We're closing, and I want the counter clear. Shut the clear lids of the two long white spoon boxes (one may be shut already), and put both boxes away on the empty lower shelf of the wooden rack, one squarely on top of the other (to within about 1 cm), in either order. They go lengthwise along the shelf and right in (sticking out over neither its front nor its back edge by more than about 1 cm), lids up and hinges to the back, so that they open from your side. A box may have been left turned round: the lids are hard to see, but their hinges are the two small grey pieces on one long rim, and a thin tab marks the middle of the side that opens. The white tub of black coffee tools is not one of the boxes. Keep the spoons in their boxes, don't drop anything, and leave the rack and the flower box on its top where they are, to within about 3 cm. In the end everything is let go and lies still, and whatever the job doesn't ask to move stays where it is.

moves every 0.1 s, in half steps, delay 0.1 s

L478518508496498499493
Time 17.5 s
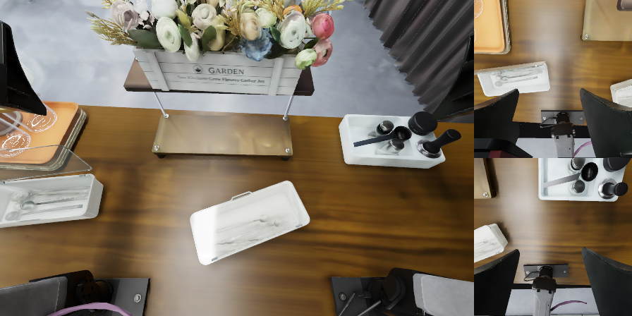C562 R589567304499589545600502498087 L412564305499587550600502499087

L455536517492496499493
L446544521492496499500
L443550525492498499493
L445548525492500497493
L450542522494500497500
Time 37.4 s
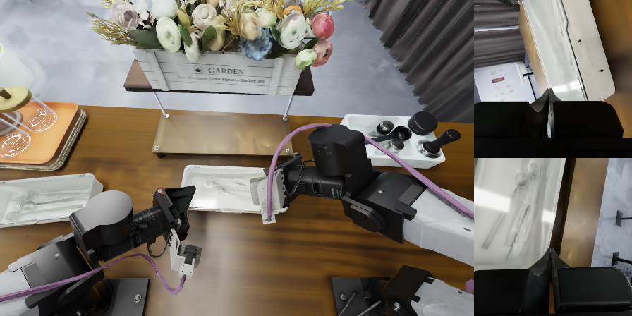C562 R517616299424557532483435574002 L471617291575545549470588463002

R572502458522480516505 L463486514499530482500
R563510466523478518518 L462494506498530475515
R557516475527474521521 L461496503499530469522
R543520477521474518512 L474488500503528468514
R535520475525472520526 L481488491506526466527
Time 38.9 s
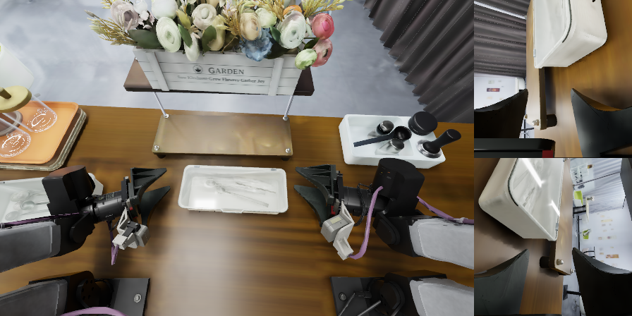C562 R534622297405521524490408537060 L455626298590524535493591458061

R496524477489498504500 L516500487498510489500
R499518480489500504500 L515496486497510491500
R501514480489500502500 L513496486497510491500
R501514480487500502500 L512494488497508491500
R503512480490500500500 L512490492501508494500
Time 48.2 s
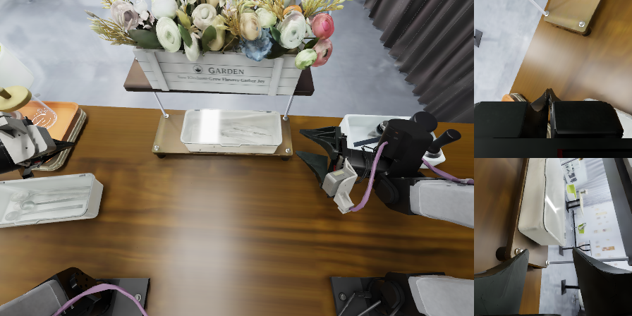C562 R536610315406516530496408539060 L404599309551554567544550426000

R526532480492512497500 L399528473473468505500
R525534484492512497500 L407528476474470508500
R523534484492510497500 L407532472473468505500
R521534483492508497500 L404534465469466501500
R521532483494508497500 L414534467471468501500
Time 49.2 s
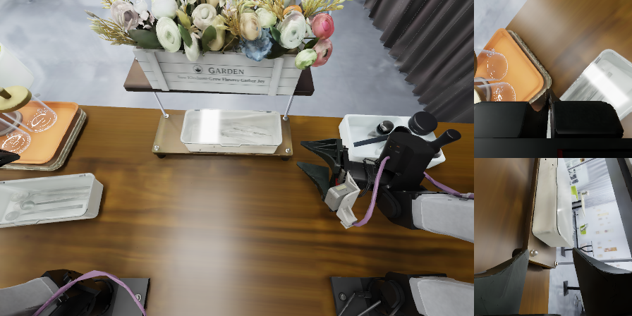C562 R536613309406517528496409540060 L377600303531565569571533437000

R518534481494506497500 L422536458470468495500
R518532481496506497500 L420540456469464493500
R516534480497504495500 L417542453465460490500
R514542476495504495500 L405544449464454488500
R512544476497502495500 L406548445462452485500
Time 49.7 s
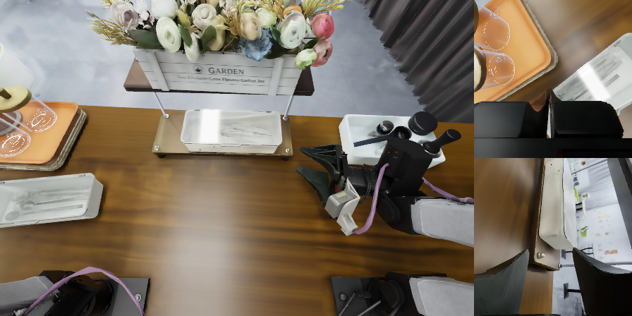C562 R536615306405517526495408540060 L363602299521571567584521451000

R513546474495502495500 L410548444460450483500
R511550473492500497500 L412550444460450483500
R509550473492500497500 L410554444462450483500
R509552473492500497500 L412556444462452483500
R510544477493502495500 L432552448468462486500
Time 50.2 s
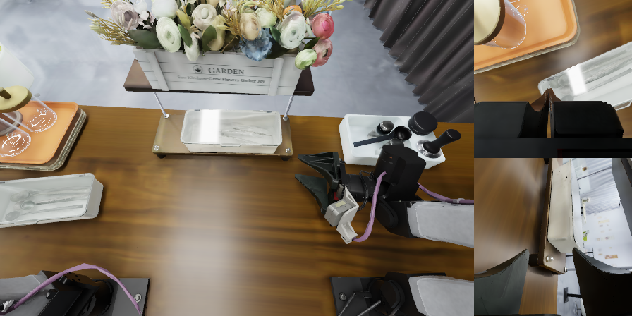C562 R535619303404517523493408539060 L347606294512578561596506474000

R511540482493504495500 L441552453473472491500
R511536482493504495500 L448550459477480494500
R511538482492504497500 L448550461480486497500
R511538482490504496500 L456550462480488497500
R511538484490504496500 L462546463482490499500
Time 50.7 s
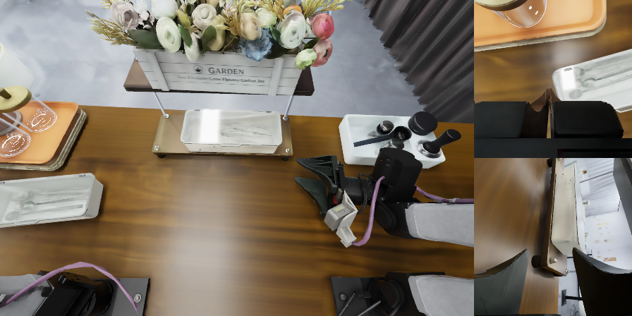C562 R535621301404517521492408538060 L339611292510581558599500484000

R511534486490506496500 L466542464482492499500
R511536484490506496500 L465540466482492499500
R511536484490506496500 L465542466482492499500
R511536484489504496500 L468544464482494499500
R511534486489504496500 L470544462482494499500
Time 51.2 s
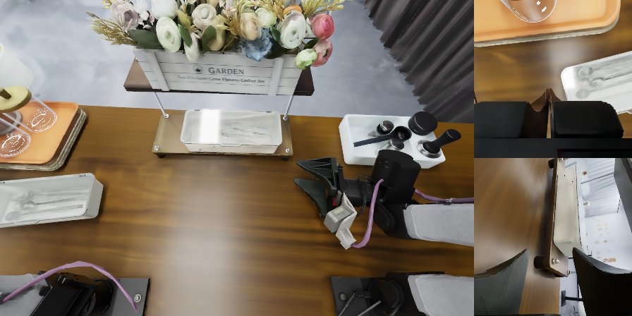C562 R535621301404517521492408537060 L335613292509581558599499485000

R511532486490504496500 L476540463482494499500
R512528490492506497500 L480536464482494499500
R512528490490506496500 L484532465484494499500
R512524492492506497500 L483532467484496499500
R509516497496506497500 L486534465484496499500
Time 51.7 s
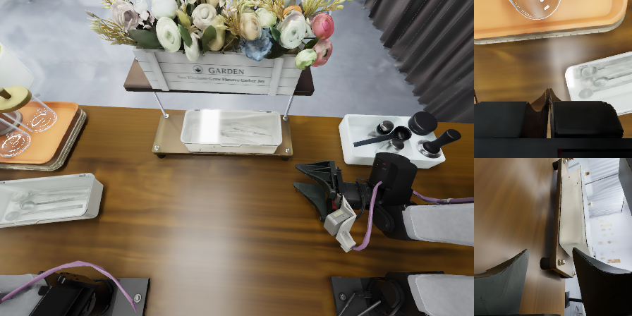C562 R535624299404518520491409540060 L334614292509582557599499486000

R508512501496506497500 L485534467484496499500
R506506503 L487530469486496500500
R505504505 L492520478488498500500
R504502503 L496510487494500501500
L499504496
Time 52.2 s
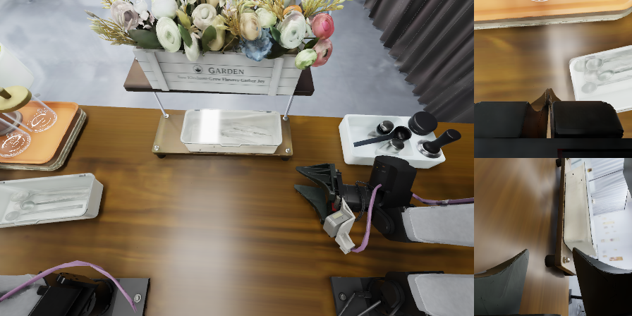C562 R536625299404520522491409541060 L332617288508585551599497489000

hold
hold
hold
L508530503506500499500
L513558504510498500500
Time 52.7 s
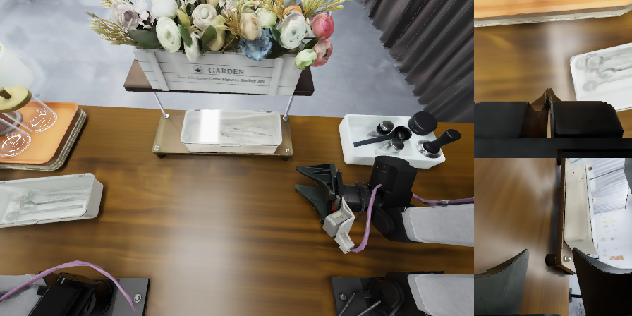C562 R536626299404520522491410542060 L331618288506585552599500488000

L526560500509498493500
L538554500512498490500
L537550508515498494500
L563538509511498494500
L585514511507500493500
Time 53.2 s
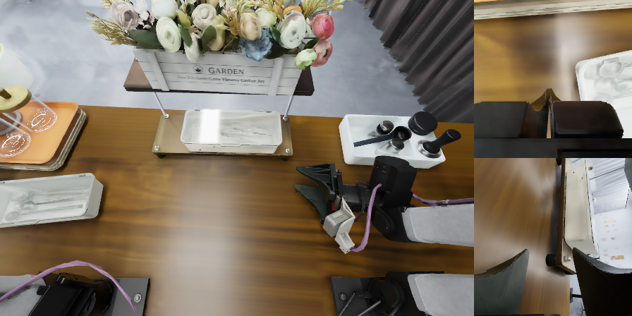C562 R536626299404520522491410542060 L335635287507583555599499489000

L595486514505500497500
L601472523
L600480523501500496500
L598486519
L599490515496498497500
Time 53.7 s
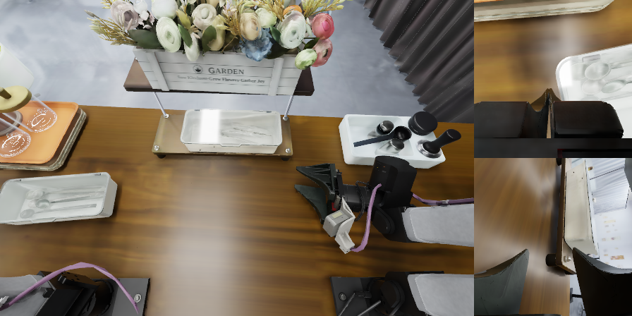C562 R536626299404520522491410542060 L352634289507583556599500488000

L593492512
L598492511495498495500
L598494509495498495500
L594496508495498495500
L594496508
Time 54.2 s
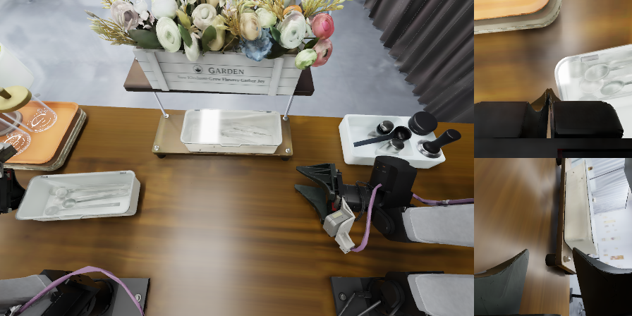C562 R536625299404520522491410542060 L367633291508585553599500485000

L596498506496496497500
L593498504497496495500
L595500504497496495500
L595500504497496495500
L593502502497496493500
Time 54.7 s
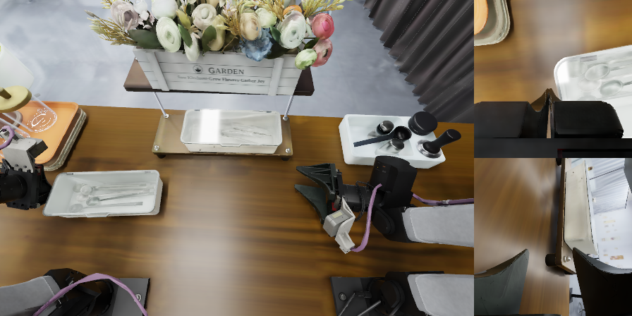C562 R536625299404520522491410542060 L385633293508586551599501483000

L593502502499494494500
L593502502499494496500
L589502499499494494500
L589504499499494494500
L591504499499492496500
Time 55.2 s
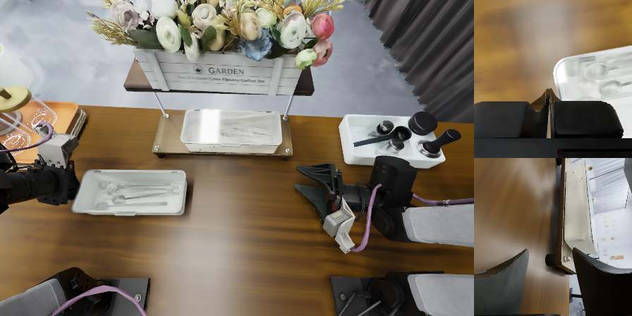C562 R536625299404520522491410542060 L401632296509585551598502481000

L586506496497492495500
L586506496497492493500
L586506496499490496500
L580506493499492496500
L582506494499490496500
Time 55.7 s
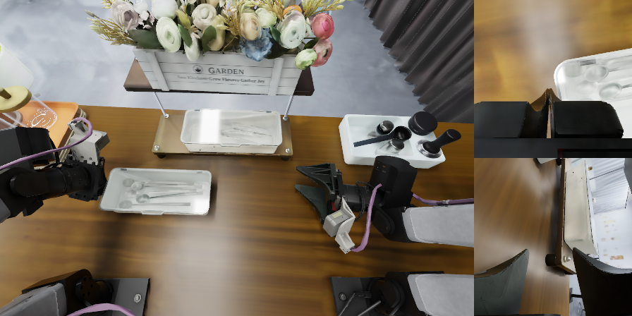C562 R536625299404520522491410542060 L417632297510586550598501478000

L582504496499490496500
L576506495499490496500
L576506495499490496500
L580506495498490498500
L576506497498492498500
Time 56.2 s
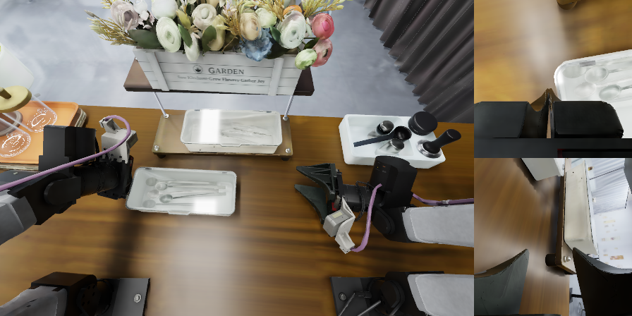C562 R536625299404520522491410542060 L433632298511586550597502476000

L575504501499490496500
L580496510503490496500
L577490513505492497500
L582488516505492495500
L584488516505492495500
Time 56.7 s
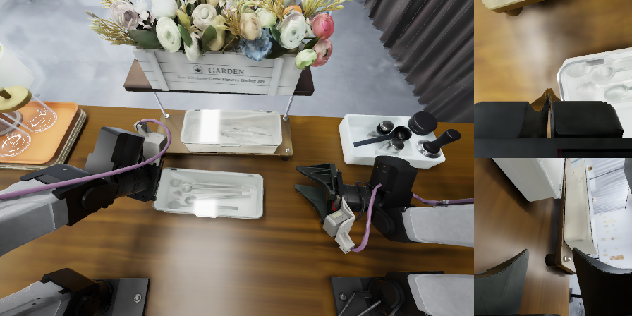C562 R536625299404520522491410542060 L448634297511587547597502474000

L580488516507492495500
L558486514507492495500
L539486511507490495500
L504468511514502498514
L484454509520512499505
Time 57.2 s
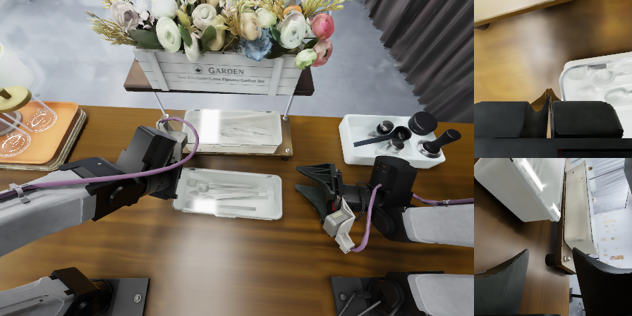C562 R536625299404520522491410542060 L457634298511587548597502475002

L474444510524518500500
L475456504528528505500
L479480494527536509506
L486494489529540511509
L490496488528542513508
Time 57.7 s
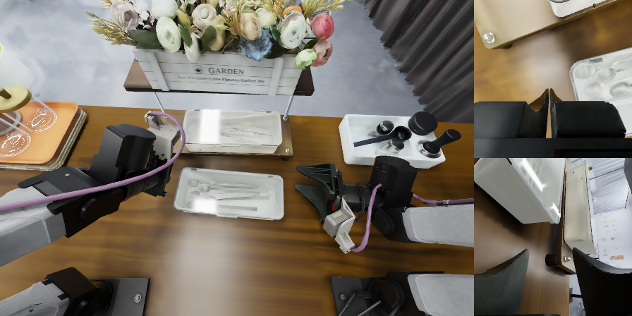C562 R536625299404520522491410542060 L454626301520575563591510459007

L492498488530544513508
L494500489530544513505
L496502489530544513507
L498502489528544513505
L500502488528544513508
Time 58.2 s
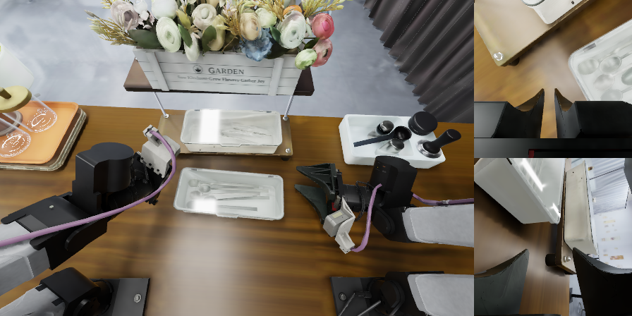C562 R536625299404520522491410542060 L452624302533562571577526442018

L502502486531546511505
L506504487531546511508
L507504485531548511505
L509506485530548513508
L511504484531548511505
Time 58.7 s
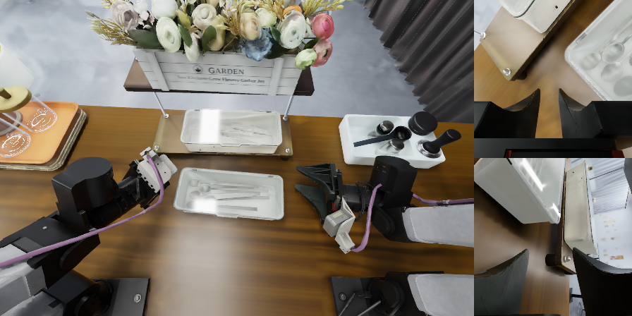C562 R536625299404520522491410542060 L451624302546551573561542433027

L515504484531550511508
L515504482531550511506
L518504481533552510508
L520510477531552509505
L520514475529552511508
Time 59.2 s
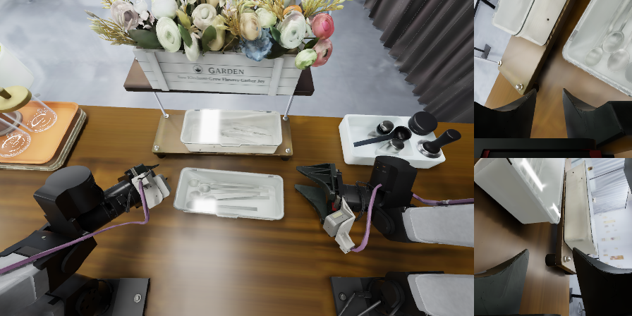C562 R536625299404520522491410542060 L451622304561538570540561432039

L523514473527552511506
L523510473529554509508
L523508471531554509505
L525508470531554507507
L525504470534554506505
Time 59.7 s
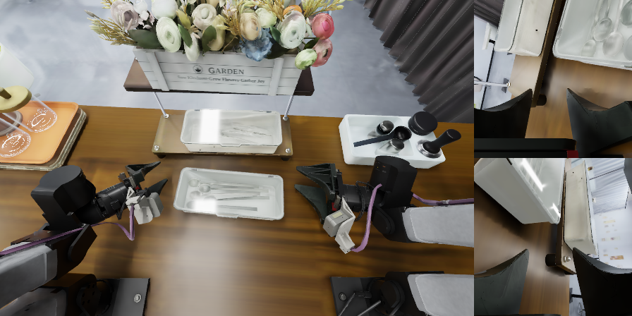C562 R536625299404520522491410542060 L452624304576531558517575437050

L525502470534554506508
L524492476538554504506
R492500499 L527484486538546500506
R486500498 L525478494535536498500
R482504497 L522482492527528496500
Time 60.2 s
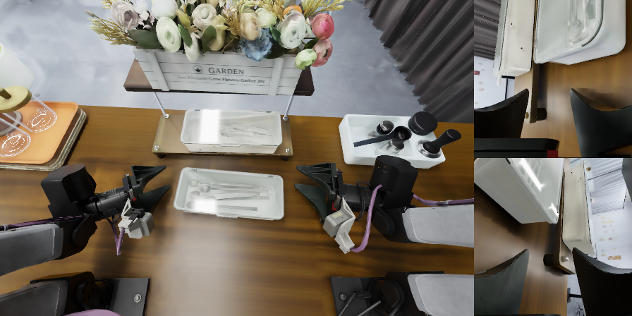C562 R535624299404518522491408538060 L454627301588526540499585447060

R481512495490502498500 L517484493521524495500
R482518497488504498500 L515488494517522495500
R484520497489504496500 L515490494515520494500
R490522498487506496500 L513490496513516496500
R496518501489506496500 L511488496509512495500
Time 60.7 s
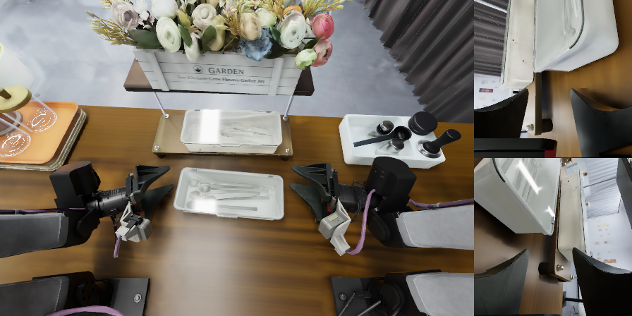C562 R531623298404518521491408538060 L456627300592523532494589455060

R499516504490506496500 L509488495507508495500
R499516504492504497500 L507490495503506496500
R497514504494504497500 L505492495501504496500
R497514504494504497500 L505490495501504496500
R499512504494504497500 L504488499503504496500
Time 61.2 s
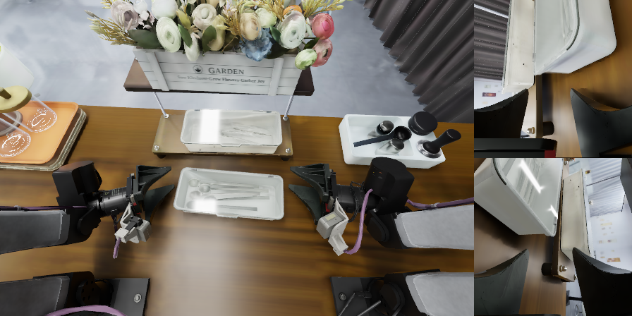C562 R531624298404519521491409540060 L457627300593522531494589456060

R502508502 L504490499
R500504500 L502492500
L500494500
L500496502
hold
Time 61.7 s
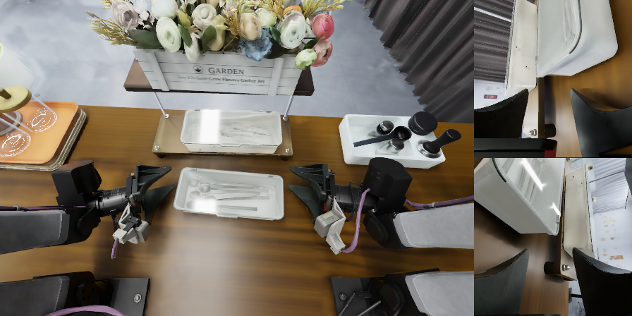C562 R531625298405520522491410542060 L457626300593520530494590457060

hold
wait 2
R496502475 L505502493500502500500
R490502454499498496500 L509502483500504500500
R482500452502494500500 L520506479500510498500
R477492470509490506500 L529510474501516496500
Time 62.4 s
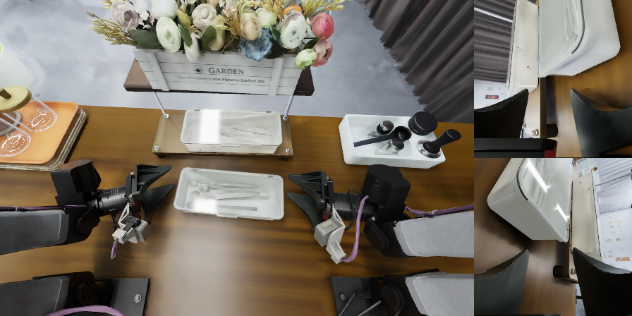C562 R529626292404521520489410542060 L457625300593520530494591458060

R468500486503486507500 L543512473496522497500
R461508491493484503500 L553516473494524497500
R469498501497488504475 L542510483496518499476
R482488511504496503475 L524510490494510499476
R490490510504498503485 L514510492492506499486
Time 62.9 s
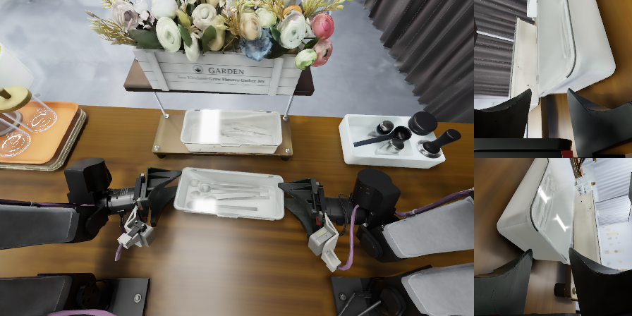C562 R524627290403519513488409540040 L463626298596520522490592462037

R489496506 L519506483490512496500
R489476516 L519486481491512494500
R490458525 L519462481495512493500
R489434531504500503507 L520442477497512493500
R490416535510498504500 L521424481501514492500
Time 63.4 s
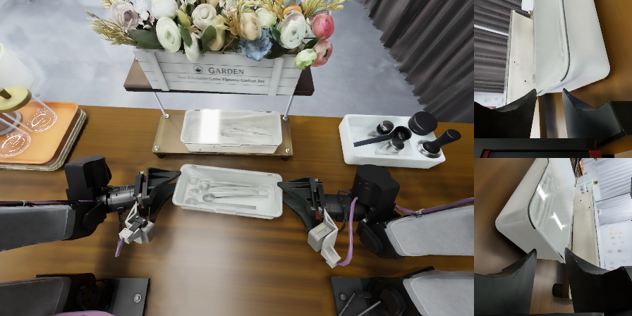C562 R524625291403523512486414548037 L463623298595523521489589455037

R488390533517496507500 L522408488506514491500
R487370530523494510500 L522398490508514491500
R488356522525494510500 L520390487508514491500
R489352516523492510500 L520386487506514491500
R490352523525496510500 L521390495508514491500
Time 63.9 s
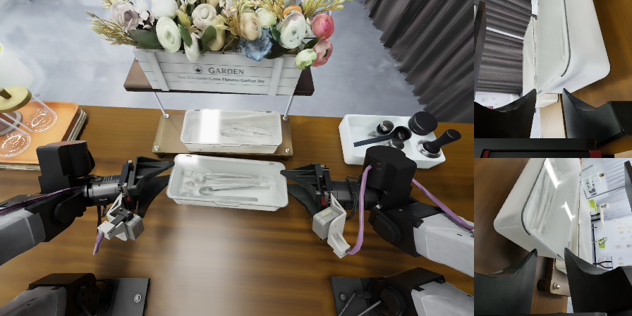C562 R524611294404524514486415550037 L463607298595523521489588454037

R489356529525500508500 L519394505509512493500
R490390521521500508500 L520428499507512493500
R490420510519496507500 L519456493505512493500
R490446500515494507500 L521480485501512492500
R488454498513492506500 L521484485501512492500
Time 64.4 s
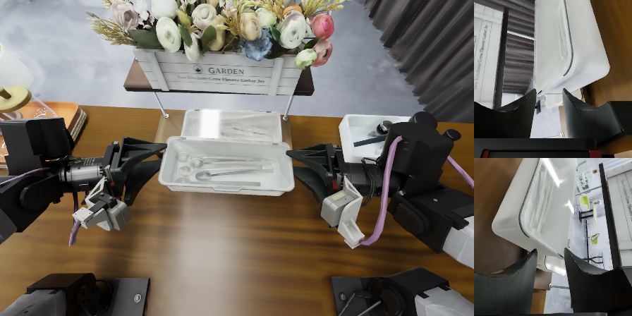C562 R524599298405523518488413547037 L463596301595523522488589457037

R488452500515492507500 L518482487501512492500
R488452498515492509500 L519484485501512492500
R489456496513490508500 L519484485501512494500
R487464492511490508500 L519486485501512494500
R487468492509488506500 L518486487501512492500
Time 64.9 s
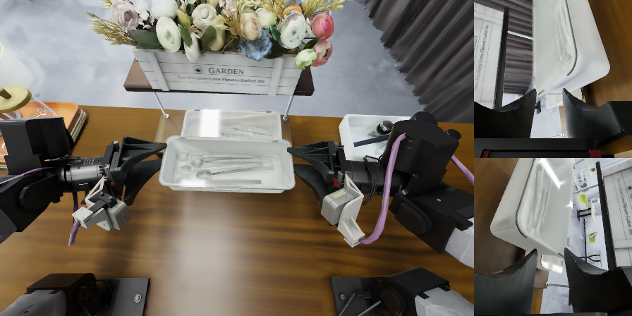C562 R524597299405523520488412545037 L462596301595523522488590457037

R487470492509488506500 L518486487501512492500
R487470492509488506500 L519486485501512492500
R488472490509488506500 L519488485501512492500
R488474488509488506500 L519488485501512492500
R488474488509488506500 L519488485499512492500
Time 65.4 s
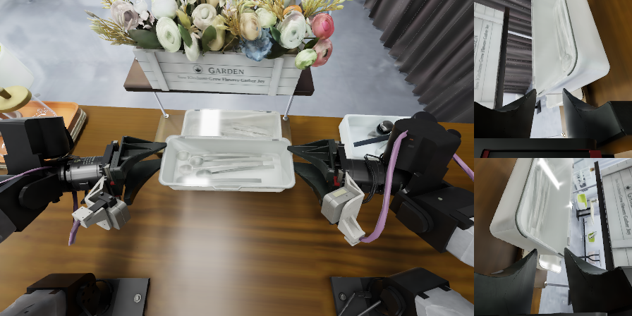C562 R524597299405523521489411545037 L462595301595523522488590458037

R488474488509488506500 L519488483499512494500
R488474488509488506500 L519488483499512494500
R488476488507488507500 L519488485499512492500
R488474488509488506500 L519486485501512492500
R488476488507488505500 L519486485501512492500
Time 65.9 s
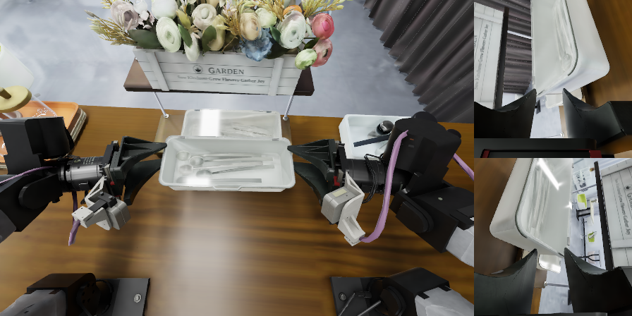C562 R524597299405523521489411545037 L462595301595523522488590457037

R488476488507488505500 L519488485501512492500
R488474488509488506500 L519488485501512492500
R487482516509484508500 L520494512501514492500
R487488542509478508500 L522502538500514490500
R487492565507478507500 L524504561500514490500
R487490567509480508500 L523504565497514491500
R486484546510480510500 L522496548497514491500
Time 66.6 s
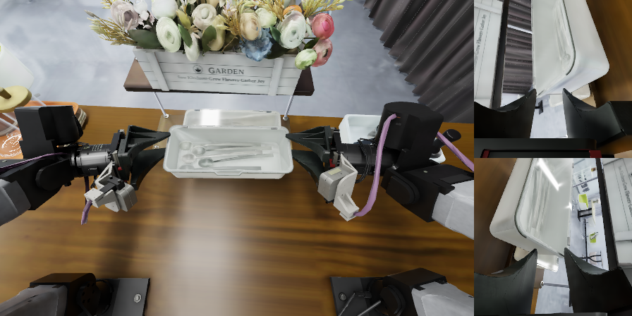C562 R525598311405523519488412546037 L463597312595522522489590458037

R486486546512482510500 L522496550499512492500
R487488553511482508500 L521498554501512492500
R486496548509484508500 L522508550497512491500
R488504536509484508500 L522516538497512493500
R488510524507484507500 L522520526497512493500
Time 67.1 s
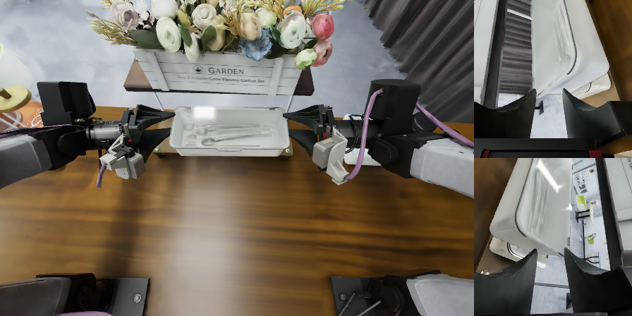C562 R525600324404522518488411544037 L463599325595522521489590458037

R486512522507484507500 L522520524499512494500
R490508509505486507500 L518514513499510494500
R495506495503488505500 L512512500497506493500
R508502487501498504524 L499504492497502493524
R520496489501508504524 L486504487495498495524
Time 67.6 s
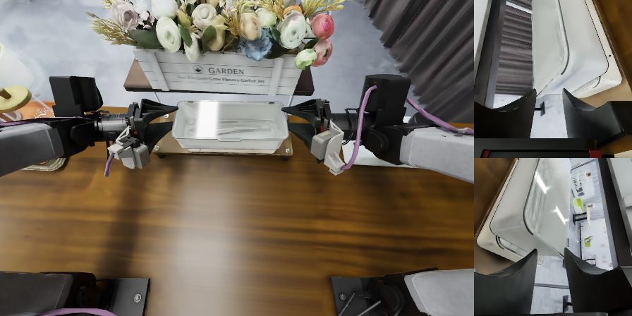C562 R525600328403520517488409540046 L463599330596519521490592461046

R522502488497510504514 L484510485490498496514
R530508489492514501500 L473512491492490501500
R534508494492516497500 L468510495493486503500
R539508499493518495500 L464510496493482505500
R540510503493520495500 L462518498491480507500
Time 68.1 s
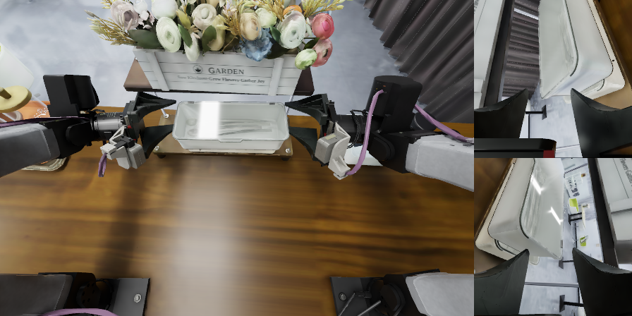C562 R526597326403517519491408539060 L463597328597517520492592461060

R540516505493520495500 L461518501492480509500
R540520505493520495500 L459518505492478509500
R540518505493520493500 L456516507494478509500
R534520502491518492500 L460518507496478510500
R528520503493516495500 L466518508496482510500
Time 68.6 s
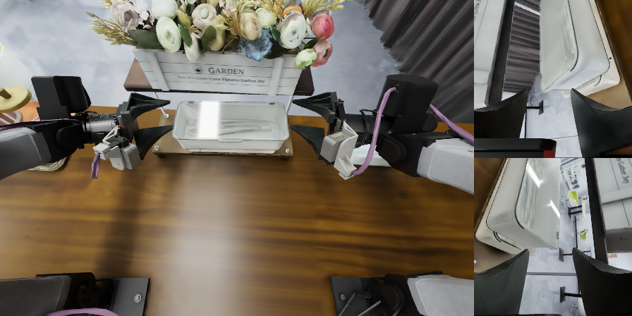C562 R530595326405519525492409541060 L460596327596518523493590458060

R526522504495514495500 L470518507496484510500
R524524504495512495500 L472518507499484508500
R524522504496510497500 L474518510499486508500
R524522504496510497500 L474520510499486508500
R518518503496508497500 L478518508497488508500
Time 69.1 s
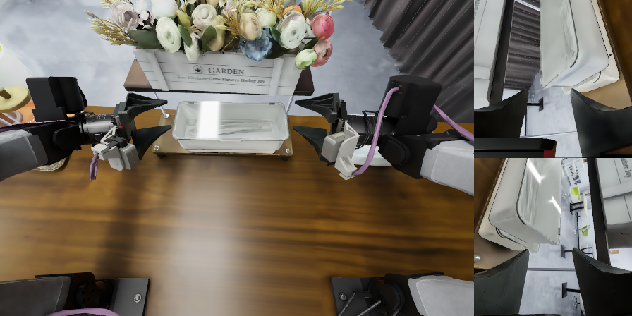C562 R532597326406520527493410542060 L458597328595519526494590458060

R510508504 L485516504497490506500
R504502503 L494514499497496504500
L498512498
L500508498
L500506498
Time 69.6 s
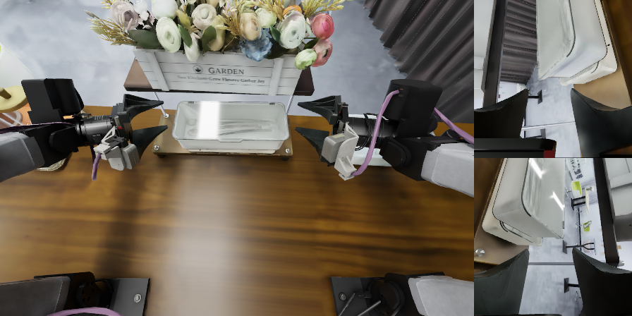C562 R533598327407522529493410543060 L456598328593522530493590457060

L500504498
L500504498
hold
hold
hold
